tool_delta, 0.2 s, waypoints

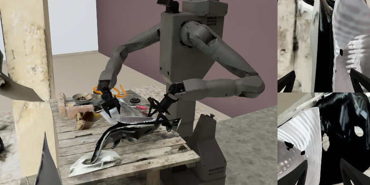R -144 724 1601, 36 53 -76, -90 43 -13, 53. L 80 706 1490, -60 80 -8, -32 -15 94, 89. Camera 894, 0 34 94, 100 0 0

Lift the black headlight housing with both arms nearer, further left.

R496497525500500500502 L503497523500500503500
